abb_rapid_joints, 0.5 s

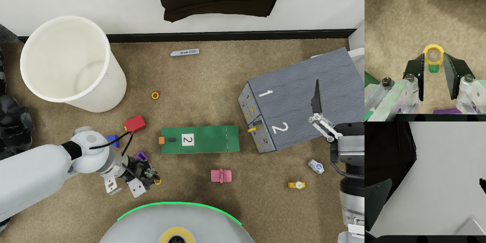R joints -90 82 38 111 -28 22 3, 464 -243 474, 98 13 18, -1 -80 61, 100. L joints 18 -49 68 -72 25 -28 33, 262 148 51, -24 -41 -88, -53 82 -23, 25. Camera 306 1 860, 19 8 -98, 3 -100 -7
T_ROB_R: MoveAbsJ [-90.3,82.1,37.7,111.4,-28.4,22.4,3.1], vmax, fine, tool0;
T_ROB_R: g_MoveTo 99.6;
T_ROB_L: MoveAbsJ [18.4,-49.1,67.8,-72.4,24.5,-27.8,32.7], vmax, fine, tool0;
T_ROB_L: g_MoveTo 24.7;

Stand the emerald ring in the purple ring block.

T_ROB_L: MoveAbsJ [19.1,-36.6,74.6,-88.3,69.1,-12.6,11.4], vmax, fine, tool0;
T_ROB_L: g_MoveTo 14.1;
